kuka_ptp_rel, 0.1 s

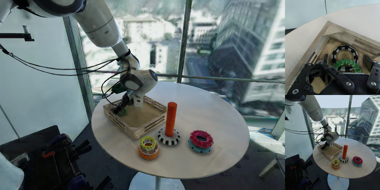R joints 7 45 0 -105 46 121 34, 517 201 15, -34 58 -74, 87 50 -1, 79. Camera 207 -444 489, 55 69 -47, 78 -62 0

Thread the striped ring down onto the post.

PTP_REL {A1 0.02, A2 -0.01, A3 -0.05, A4 -0.03, A5 -0.05, A6 0.05, A7 -0.02}
GRIP(39.3)
